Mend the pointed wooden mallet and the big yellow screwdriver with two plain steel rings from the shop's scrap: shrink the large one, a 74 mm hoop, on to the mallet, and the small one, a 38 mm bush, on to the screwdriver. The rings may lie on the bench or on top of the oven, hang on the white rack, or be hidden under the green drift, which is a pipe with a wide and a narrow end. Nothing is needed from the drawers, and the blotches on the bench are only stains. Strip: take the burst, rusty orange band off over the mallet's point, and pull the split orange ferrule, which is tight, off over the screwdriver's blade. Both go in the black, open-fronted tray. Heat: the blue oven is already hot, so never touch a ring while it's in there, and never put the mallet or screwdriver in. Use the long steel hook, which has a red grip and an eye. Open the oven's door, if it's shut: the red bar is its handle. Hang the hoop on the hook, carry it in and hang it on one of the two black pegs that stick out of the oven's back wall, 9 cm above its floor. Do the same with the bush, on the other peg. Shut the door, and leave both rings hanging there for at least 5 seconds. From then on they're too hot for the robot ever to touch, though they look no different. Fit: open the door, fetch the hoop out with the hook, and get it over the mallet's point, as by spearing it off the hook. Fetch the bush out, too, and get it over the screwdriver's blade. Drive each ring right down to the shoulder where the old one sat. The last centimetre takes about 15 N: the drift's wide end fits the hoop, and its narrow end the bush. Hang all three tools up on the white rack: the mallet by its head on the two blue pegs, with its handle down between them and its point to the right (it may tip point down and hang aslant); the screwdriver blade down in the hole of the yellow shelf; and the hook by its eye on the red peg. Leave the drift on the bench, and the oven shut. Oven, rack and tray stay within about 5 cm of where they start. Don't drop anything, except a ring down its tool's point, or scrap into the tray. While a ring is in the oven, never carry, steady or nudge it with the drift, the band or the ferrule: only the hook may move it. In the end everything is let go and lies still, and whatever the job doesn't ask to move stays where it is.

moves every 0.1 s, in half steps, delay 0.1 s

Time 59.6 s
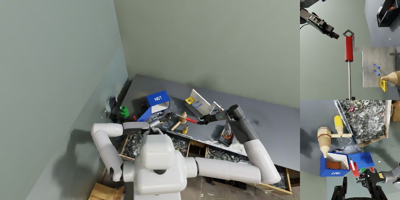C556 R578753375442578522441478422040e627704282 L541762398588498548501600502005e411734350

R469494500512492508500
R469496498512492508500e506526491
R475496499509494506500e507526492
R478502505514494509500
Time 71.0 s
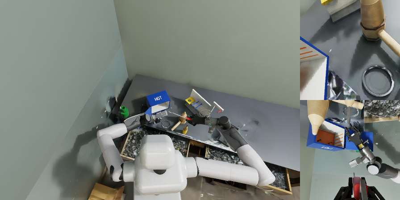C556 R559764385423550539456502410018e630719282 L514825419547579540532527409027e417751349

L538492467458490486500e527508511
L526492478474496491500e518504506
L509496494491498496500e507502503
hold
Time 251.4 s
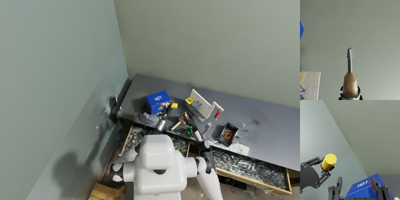C556 R560768399455462581561553559062e589786265 L533750410549490586488401496035e442794315

R458472503507492531500
R458472503507492531500
R456472503509492531500
R456474503509492531500
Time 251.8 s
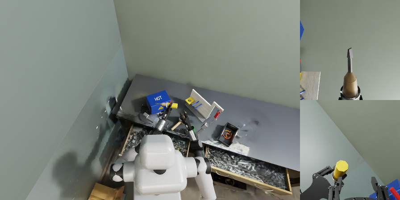C556 R551762400461448576545561565062e581791269 L533750410549490586488401496035e442794315

R456474503509492531500
R458472503509492531500
R458472503509492531500
R472484502504494518500
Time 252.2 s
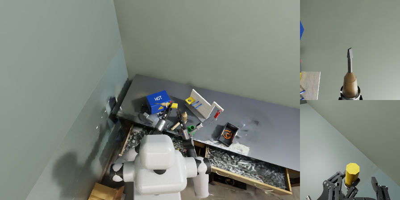C556 R543757400470436571528565571062e573794273 L533750410549490586488401496035e442794315

R488496502501498506500e502502508
hold
R494502501
R496502501
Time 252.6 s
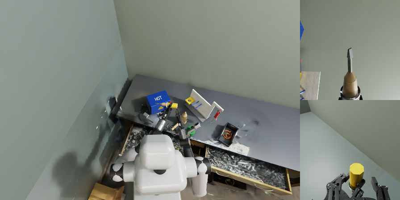C556 R541755400473433569523565572062e570795274 L533750410549490586488401496035e442794315

hold
hold
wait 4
R493480524498496500500
R483460546498494498500
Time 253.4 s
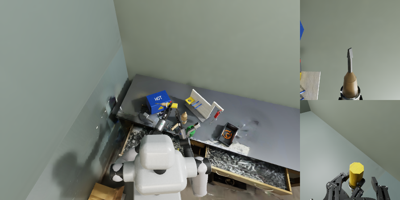C556 R541755401472434570523566571062e571796275 L533750410549490586488401496035e442794315

R486454540
R489464527
R495484513502500500460
R497494505502500502460e510500508
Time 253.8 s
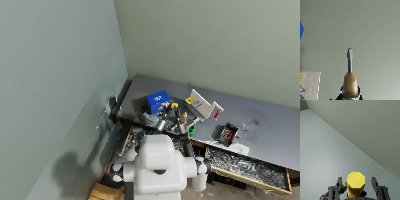C556 R538749408470435569522566572057e571797282 L533750409549490586488401496035e442794315

R500500500500500502460e511498504
R500502502498500500466
R500502502498500500465
R502502500500500500465
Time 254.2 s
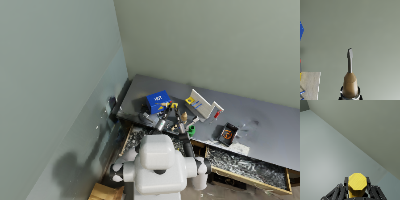C556 R538748408470434569522566572035e573797283 L533750410549490587488401496035e442794315

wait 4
L500498500500500500524
L500498500500500500524
L500498500500500500520
R500494500 L498504502500500502505
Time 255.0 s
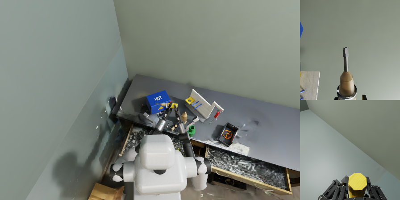C556 R538749408470434569522566572035e573797283 L533750409550490586487401496055e442794315

R500494500 L498504502
R500496498 L498504502
hold
hold
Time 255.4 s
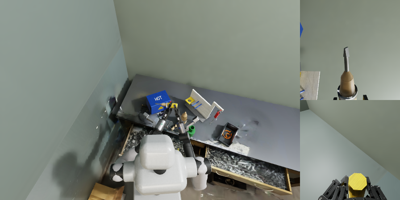C556 R538749408470434569522566572035e573797284 L533750409550490586488401496057e442794315

hold
R502498508
R501498516
R502498520
R504500518
R504500518 Le488494513
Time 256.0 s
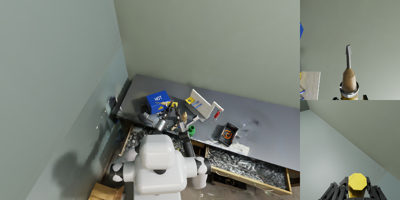C556 R538748411470434569521566572035e572798286 L533750409550490586488401496057e442794315

R502502512 Le487492515
R502500512
R502502512
R502500512e511498512
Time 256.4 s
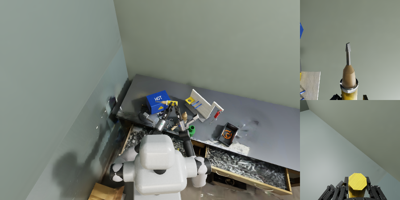C556 R539748413470434569522566572035e573798288 L533750409550490586488401496057e440793316

R502502512e510498510
R498502511
R498502511
R498502511 Le488492513
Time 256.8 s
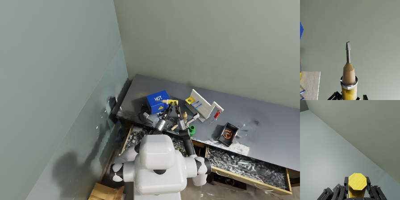C556 R540748415470434569522565572035e574798290 L533750409550490586488401496057e440793317

R500502510 Le489492515
R500502510
R500500510
R500500510
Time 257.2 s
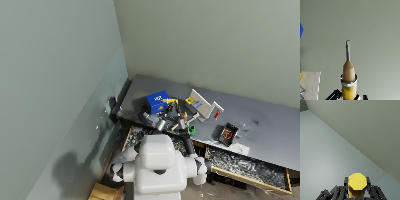C556 R540748417470434569522565572035e574798292 L533750409550490586488401496057e439792318

R500502510
R500502510
R499502506
R499502504
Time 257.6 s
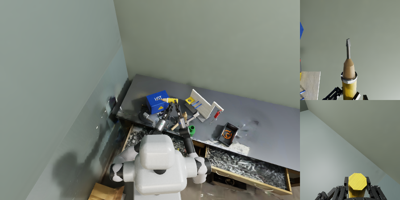C556 R540747418470434569522565572035e574798293 L533750409550490586488401496057e439792318

R498502502
R498502502
hold
L451510519501486504500e485502487
L356528543502462512500e453506463
L333534543501456514500e445504454
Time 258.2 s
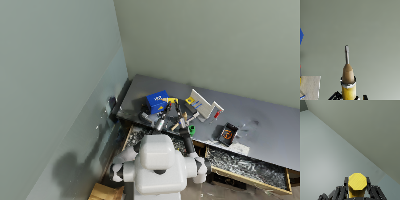C556 R540748419470434569522566572035e574798294 L525751412543490590491401493057e437792317

L408522519500478508500e469502472
L480508502
hold
hold
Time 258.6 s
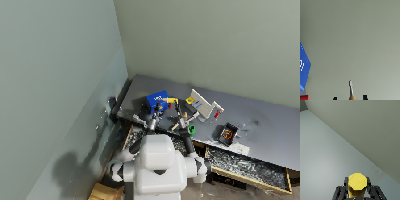C556 R540748419470434569522566572035e574798294 L509755416530492595497400492057e430792311

hold
L416520526500478508500e474496485
L257538558501442526500e422484461
L301532544501454522500e434484467
L341512521502464518500e448484474
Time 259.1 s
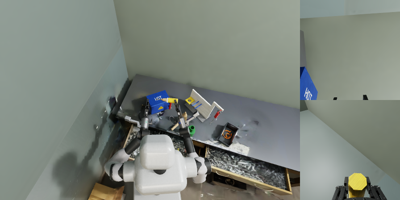C556 R540748419470434569522566572035e574798294 L483759423510493599509401492057e424791308

L416504508502480510500e472490485
L460502504501492504500
hold
hold
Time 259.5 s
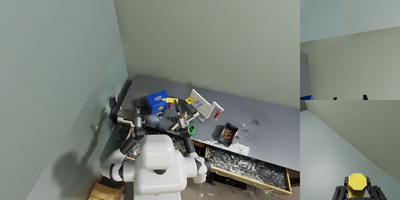C556 R540748419470434569522566572035e574798294 L468759425498492600515401492057e418789305

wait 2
R498500502498500498490e500500500
R493504514494500493490e499500504
R485504526491502488490e496502511
R484506542486506483490e492502518
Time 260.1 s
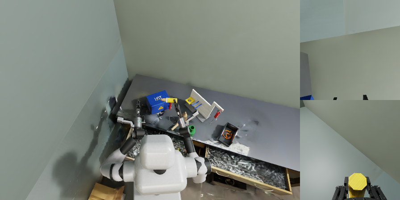C556 R538749421468438571524567570035e573798295 L468760425498492600515401492057e418789305

R482508551483510477490e487502523
R488510558480514474490e483502528
R497514564477518470490e482502532
R512516567477524468490e481500537
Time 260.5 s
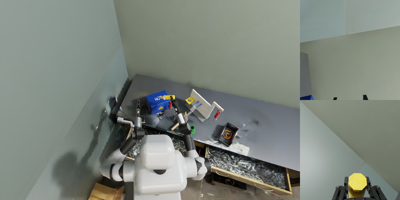C556 R534754432463456582542571557035e571798299 L468760425498492600515401492057e418789305

R531516567476528466490e480498539
R550512563476534466490e480498539
R569506555477540468490e480496539
R581500544480540472490e481496537
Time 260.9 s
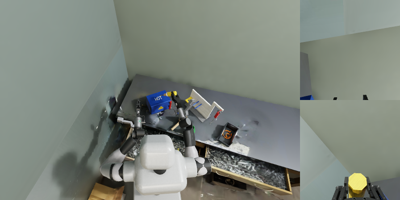C556 R542760446475482595570564530035e568798307 L468760425498492600515401492057e418789305

R589494532482540473490e481494535
R594490521485542477490e482494532
R588484510488538480490e485494528
R576484502488532484490e487494523
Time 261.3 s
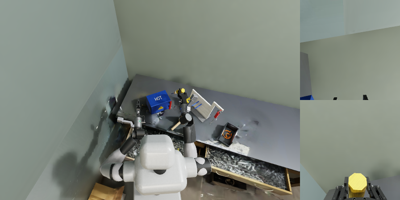C556 R560761452503499600586550499035e565797313 L468760425498492600515401492057e418789305

R561484497494526489490e489496517
R536488496497516495490e494498509
R514494497498506500490e497500505
R506496499
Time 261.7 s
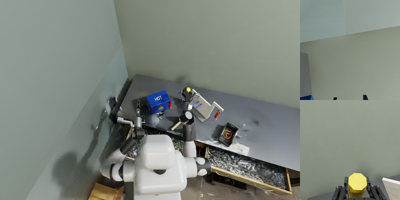C556 R570759452517503598589543483035e563796316 L468760425498492600515401492057e418789305

R504498499
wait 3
R503506503496502499490e501498506
R506522517485508495490e503492524
R511542532473514489490e508482547
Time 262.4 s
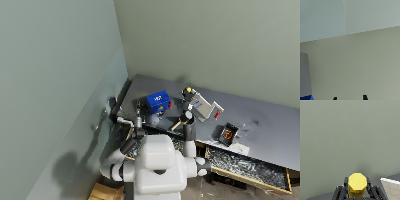C556 R571760452520506598588543480035e563795318 L468760425498492600515401492057e418789305

R520544537463518481490e512472565
R535536531460524476490e516464574
R546516523463528471490e516458574
R552500514467526468490e514458567
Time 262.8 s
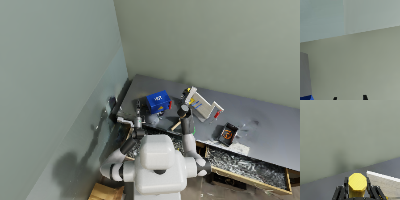C556 R577770458537528588587522456035e565790329 L468760425498492600515401492057e418789305

R548486504473522471490e512464555
R533482501486514481490e509476533
R515488503494506491490e505488515
R506496501
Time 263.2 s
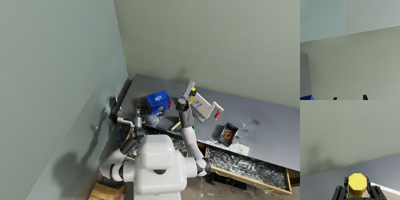C556 R585769458553534577582501443035e566784339 L468760425498492600515401492057e418789305

hold
hold
hold
R502512500
R504524499
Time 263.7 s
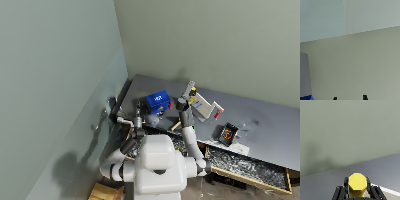C556 R585769458554534577582500443035e566784339 L468760425498492600515401492057e418789305

R502534500
R502536500
R502534500
R502534498
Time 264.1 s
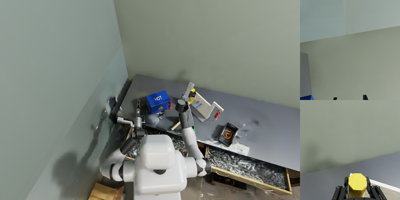C556 R585774459554534577582500443035e567785337 L468760425498492600515401492057e418789305

R502532498
R502530500
R502530500
R502532500502500500490
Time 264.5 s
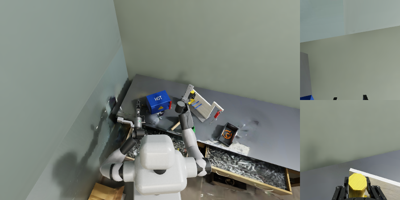C556 R585780459554534577582500442035e568787335 L468760425498492600515401492057e418789305

R502534498
R502536498
R502534500
R502534500
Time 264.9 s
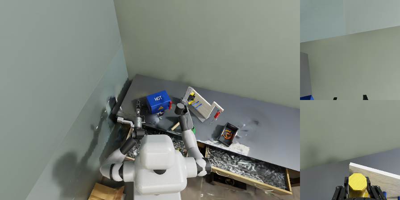C556 R585786459554534577582501442035e568788333 L468760425498492600515401492057e418789305

R502532498
R502530498
R502524500
R502520500
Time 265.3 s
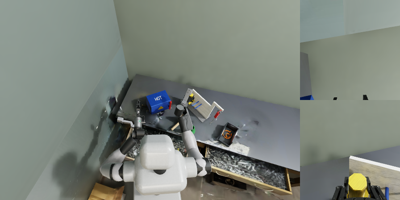C556 R585792458554534577582501442035e568789332 L468760425498492600515401492057e418789305

R502512500500498498515
R502506500500498498515
R502502500500500500512
hold
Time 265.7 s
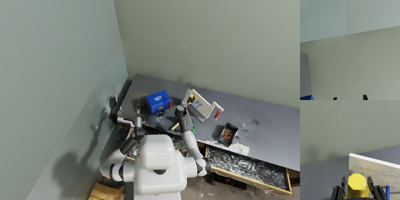C556 R586793458554533577582500443046e569789331 L468760425498492600515401492057e418789305

hold
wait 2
R494490491
R488478484
R483468479
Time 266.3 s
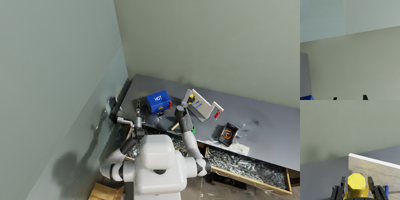C556 R585792457554533577582500443047e569789331 L468760425498492600515401492057e418789305

R481464476
R478462474
R478462474
R486460484500500500490
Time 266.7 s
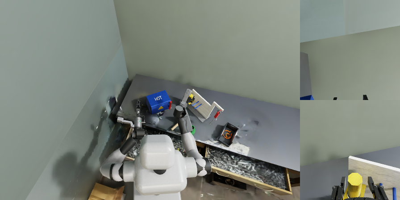C556 R582784452554533577582500443047e567790329 L468760425498492600515401492057e418789305

R495454495500500500490
R498468500500500502493
R498484502
hold
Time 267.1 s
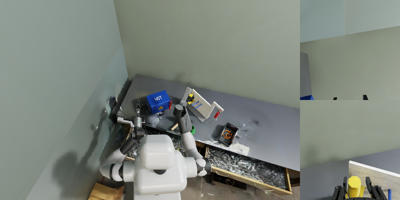C556 R581778451554533577582500443038e566790331 L468760425498492600515401492057e418789305

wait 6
R500496500502500498500e502500500
R501484504502500491500e505496505
R500466510506500480500e511492512
R501446516507502468500e516486519
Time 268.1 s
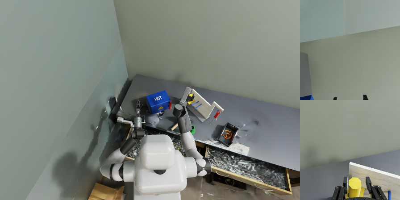C556 R581776452555530578582498443038e566789332 L468760425498492600515401492057e418789305

R498428521510502459500e522480526
R494408522514504452500e525476531
R490390521519504443500e530470535
R479380517521504434500e534466536
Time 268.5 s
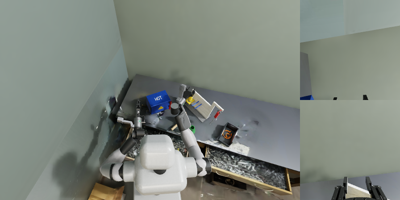C556 R580760455563505577576478439038e570785337 L468760425498492600515401492057e418789305

R468370513526504429500e537462537
R452366506529506424500e538456537
R438366497530506418500e540452536
R420372490531504414500e542448534
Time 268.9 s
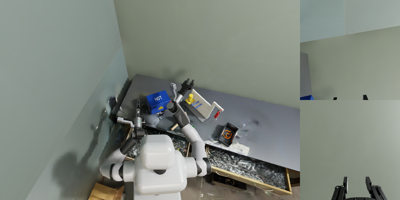C556 R572733456557458571556456430038e577778344 L468760425498492600515401492057e418789305

R409392485532504411500e544446532
R400416480533504407500e543442528
R395444477533506405500e544440523
R399476476531506406500e545440519
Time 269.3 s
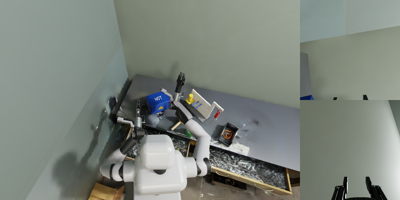C556 R551712452516417554521449416038e585767350 L468760425498492600515401492057e418789305

R406506481527504406500e544440513
R424538488524504409500e545442509
R444564496520504410500e542444505
R467584501516506413500e541446501
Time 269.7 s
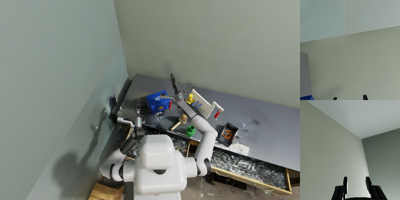C556 R530715447459416537490464407038e592756353 L468760425498492600515401492057e418789305

R495594507512506420500e538450498
R515600511509506427500e534454495
R535600513506508433500e529460494
R546594515504508440500e527464492
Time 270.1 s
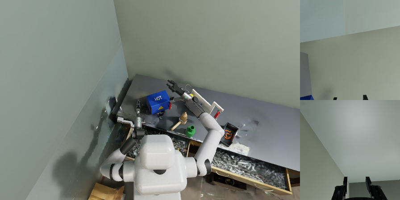C556 R527735448421448532472484405038e599746352 L468760425498492600515401492057e418789305

R554582513502508451500e523470491
R552564512500506461500e519476492
R544548507498504472500e515484493
R530528506498504482500e511490494
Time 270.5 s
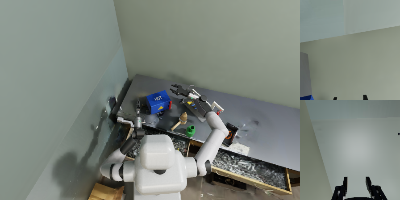C556 R535750450409476534466496406038e603741351 L468760425498492600515401492057e418789305

R517514503498502492500e507494496
R509504502
R506504501
R504504499
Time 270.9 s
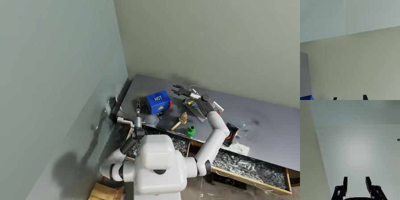C556 R538752450408481535465497407038e604740351 L468760425498492600515401492057e418789305

R504504499
R504504499
R502504500
hold
R495508495501498496500e500498500
R472524483499492488500e497496505
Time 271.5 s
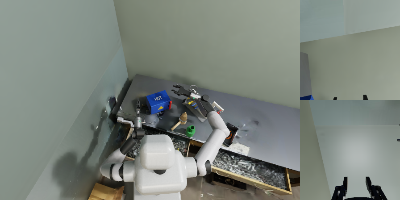C556 R538753450408482535465497406038e603740351 L468760425498492600515401492057e418789305

R439544464499480478500e490490510
R415566444499470467500e481484518
R400586425499462457500e474480524
R405602410501456449500e470474525
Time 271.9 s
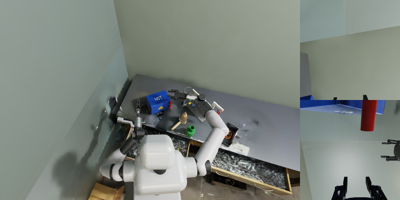C556 R526765441402501521479502402038e601737353 L468760425498492600515401492057e418789305

R423614398502450442500e465470528
R449624392505448436500e461464529
R480626398506448431500e461460527
R517620406507448429500e458458525
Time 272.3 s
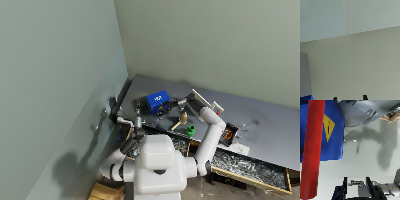C556 R515791420411544487516505401038e595731358 L468760425498492600515401492057e418789305

R549608420509448429500e457458521
R575590439510452430500e459456519
R590568461511456434500e460458515
R600548479511460438500e466460511
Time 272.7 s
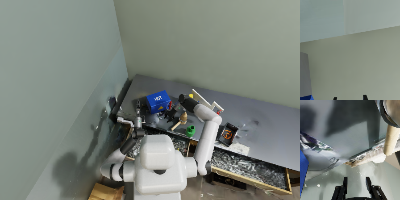C556 R528813405453582467549493413038e588723362 L468760425498492600515401492057e418789305

R596530492511466447500e469464509
R584514501511472457500e475468505
R562504505507480468500e480476502
R534498505504488481500e486486503
